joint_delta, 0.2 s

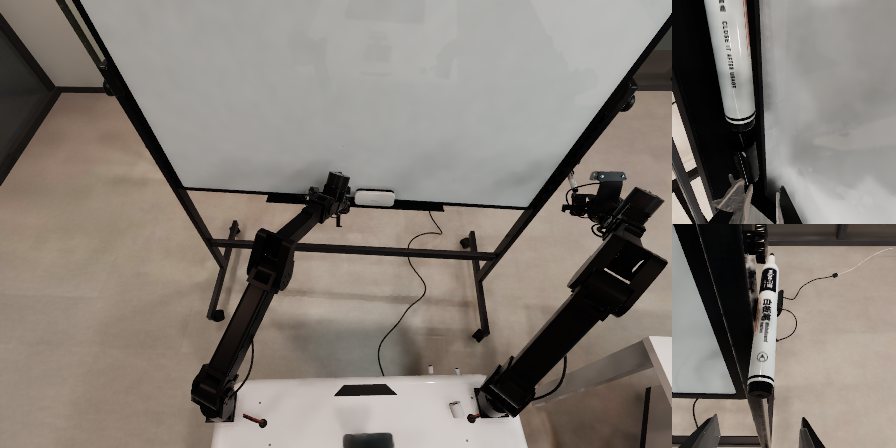R joints -46 125 94 -1 -34 -21, 491 -645 126, 88 -8 -47, -8 -100 1, 41. L joints -27 160 136 -18 -6 -104, 624 9 -15, 68 -23 -69, 70 -6 71, 18. Camera -127 27 919, 57 1 -82, -1 -100 -2

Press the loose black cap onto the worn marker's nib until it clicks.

R526565586481527521499 L499531521499500500501
